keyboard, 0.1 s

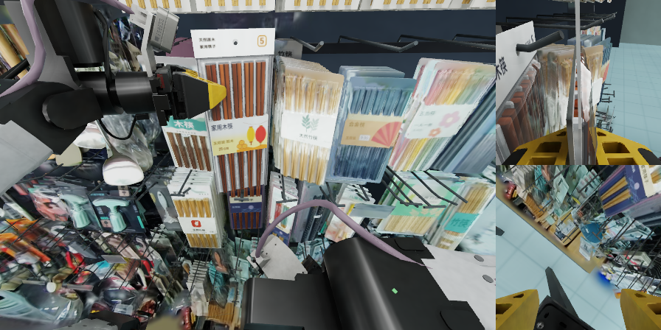R 77 397 144, -7 86 50, 74 -29 61, 55. L -48 91 312, 97 5 25, 25 -4 -97, 9. Camera 1365, -1 61 79, 100 1 0

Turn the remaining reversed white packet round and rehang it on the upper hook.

R> d1 L> a1 w3 q1 x9
